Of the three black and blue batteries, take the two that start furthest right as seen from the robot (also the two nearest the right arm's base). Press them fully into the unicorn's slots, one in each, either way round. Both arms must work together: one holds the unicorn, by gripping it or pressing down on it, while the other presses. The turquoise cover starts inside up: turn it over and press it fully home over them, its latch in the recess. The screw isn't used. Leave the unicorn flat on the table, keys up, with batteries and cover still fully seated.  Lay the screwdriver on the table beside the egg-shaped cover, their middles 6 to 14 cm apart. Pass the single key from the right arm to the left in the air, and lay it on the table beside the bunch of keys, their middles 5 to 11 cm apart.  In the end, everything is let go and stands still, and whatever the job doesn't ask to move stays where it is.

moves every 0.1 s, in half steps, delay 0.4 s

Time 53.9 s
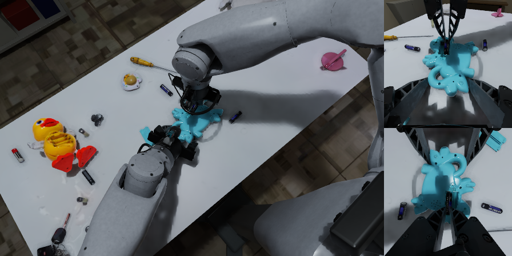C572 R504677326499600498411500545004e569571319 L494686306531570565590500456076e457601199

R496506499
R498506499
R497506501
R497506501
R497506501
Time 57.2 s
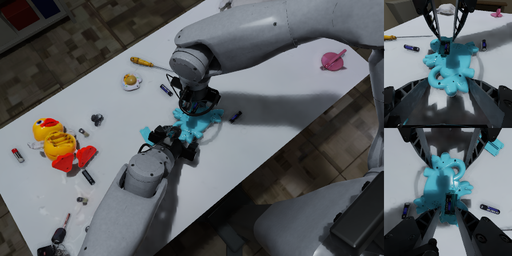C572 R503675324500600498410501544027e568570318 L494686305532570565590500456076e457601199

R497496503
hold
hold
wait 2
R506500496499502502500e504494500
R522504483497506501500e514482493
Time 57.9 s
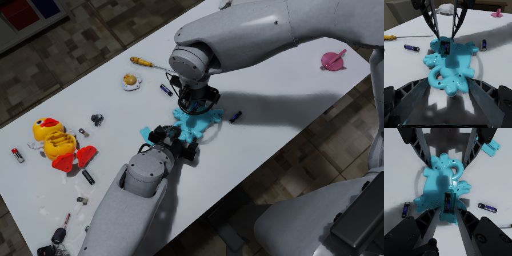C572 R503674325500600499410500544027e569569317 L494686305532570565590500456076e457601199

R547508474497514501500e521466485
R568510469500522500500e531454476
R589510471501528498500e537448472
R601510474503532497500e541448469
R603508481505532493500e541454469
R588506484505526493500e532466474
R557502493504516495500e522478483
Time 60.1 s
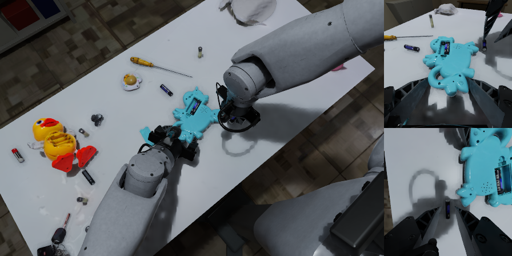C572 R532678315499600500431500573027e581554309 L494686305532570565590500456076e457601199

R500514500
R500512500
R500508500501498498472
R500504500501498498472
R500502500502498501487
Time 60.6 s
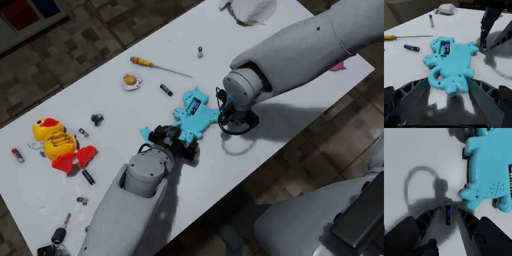C572 R532683315499600499431500572027e579556311 L494686305532570565590500456076e457601199

R500502500500498500487
R500502500501500498487
R500490500
R500478500
R500470500
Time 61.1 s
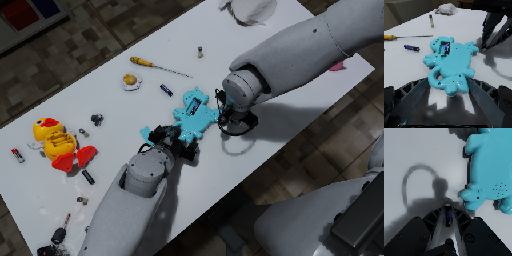C572 R532685315499600500430500572013e578557311 L494686305532570565590500456076e457601199

R499468502
R497468501
R497468501
R497468501
R497474501
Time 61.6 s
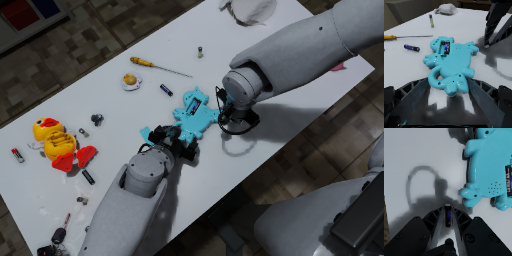C572 R533681315501600500431500572013e579555309 L494686305532570565590500456076e457601199

R497486501
R499494502
hold
hold
hold
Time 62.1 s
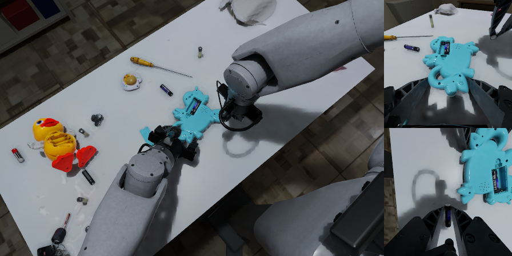C572 R532674315500600500431500572013e583552307 L494686305532570565590500456076e457601199

R489498500497498503490e499502504
R462500504491496507490e487512510
R426500511484492513490e470524520
R405500516478486517490e457536526
R397500521475482518490e450546527
R399500526478480517490e448552529
R412502527483478515490e451554526
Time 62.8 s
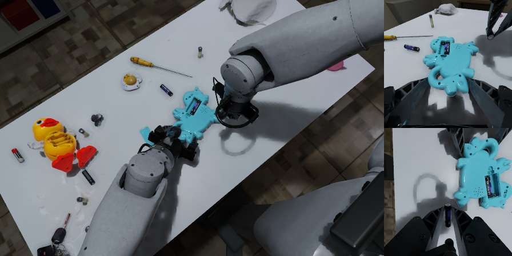C572 R529673315498600497429501571013e583552307 L494686305532570565590500456076e457601199

R428502525486478514490e457552521
R448504518489480511490e465542516
R471506514496488505490e479528509
R489506506e490512503
R496502499
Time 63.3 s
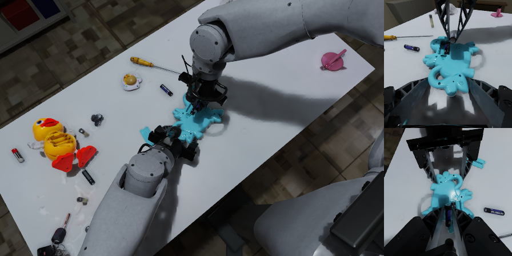C572 R503672320484595473417501555013e571564314 L494686305532570565590500456076e457601199

hold
hold
hold
R501510498
R503520499
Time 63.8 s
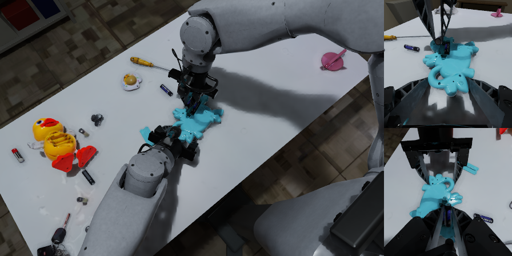C572 R497672322483593469413500549013e567569316 L494686305532570565590500456076e457601199

R505526498
R503524497
R503522499
R502522501
R502514505
R505506509
R506504511
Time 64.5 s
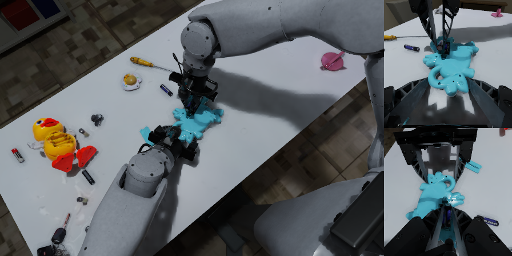C572 R498676322483593469413500549013e566570317 L494686305532570565590500456076e457601199

R507502509503498499490
R506504507511494494490
R505508504519494490490
R502508501519496490490
R501506503516498493490
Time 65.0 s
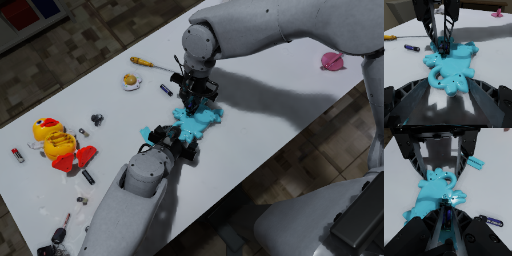C572 R498678323483594469412500548013e565572317 L494686306531570565590500456076e457601199

R503504503509498495490
R502502505505498498490
R502502505503500497514
R502502505
R502500505
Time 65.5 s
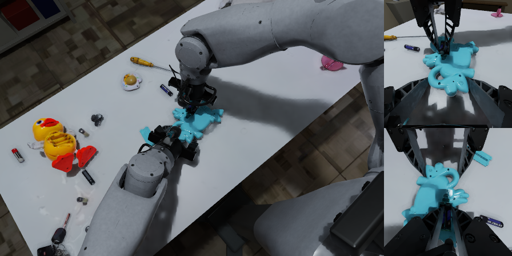C572 R499680322489597479411500545013e562570313 L494686306531570565590500456076e457601199

R497500507502502501492
R498500506502502501491
R500500504502500501495
hold
hold
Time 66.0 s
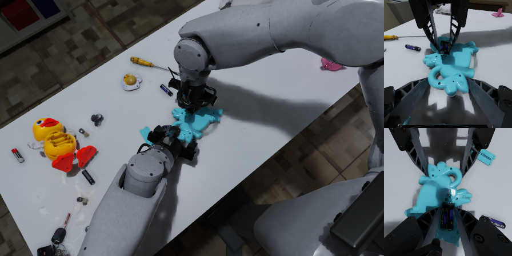C572 R499680322491598481411501545022e561570312 L494686306531570565590500457076e457601199

hold
R503490499
R504480501
R504482506
R504488510
R504492510
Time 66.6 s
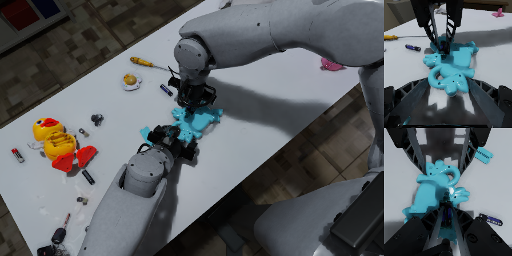C572 R499680323490598482411500545016e561570312 L494686306531570565590500457076e457601199

R502496512499500502491
R502498512499500502491
R504500512
R503500510
R501500507
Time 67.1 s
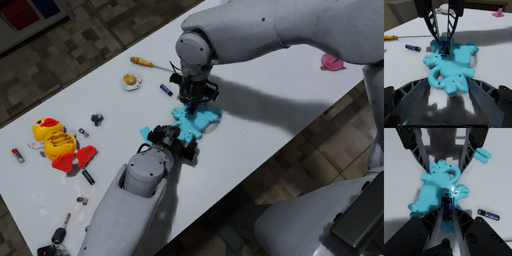C572 R500677325491598482411500545013e563568312 L494686306531570565590500457076e457601199

R500504504
R500506504
R499506504
R499506504
R499506502
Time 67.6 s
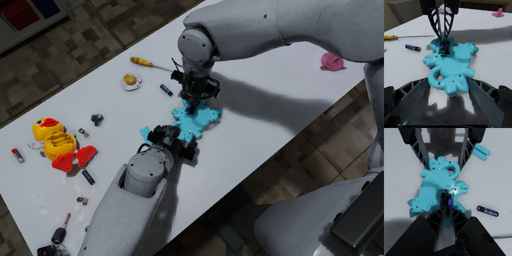C572 R501677327491598482411500545005e563568313 L494686306531570565590500457076e457601199

R499506502
R497506501
R499508502
R500508500
R501508498
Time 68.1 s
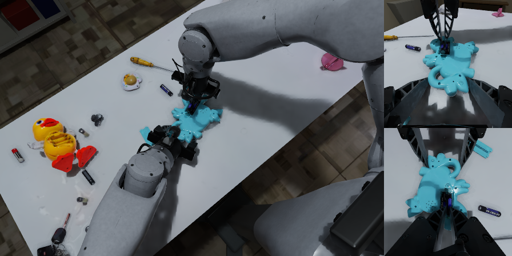C572 R501679327491598482411500545005e563569313 L494686306531570565590500457076e457601199

R501510498
R501512498
R501512498
R503512499
R503512499
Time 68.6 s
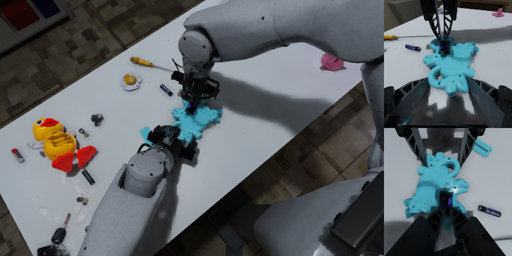C572 R501679328490598482411499545004e563570313 L494686306531570565590500457076e457601199

R503512499
R503512499
R503512499
R503512499
R503512497
R503512497
R503512499
R503512499
R503512497
R503512497
R503512497
R503512499
R503500497499500497540
R503488497499500497540
R498474499500500500527
R490468503501502503515
R496466500
R496468500
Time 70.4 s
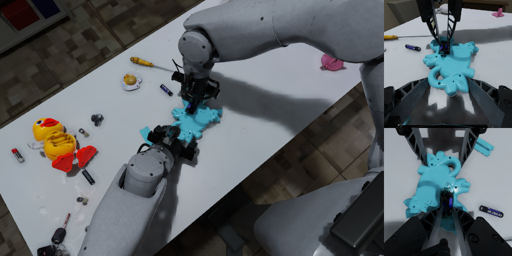C572 R502680327492598481410501545024e563570313 L494686306531570565590500457076e457601199

R496480500
R496492500
hold
hold
hold
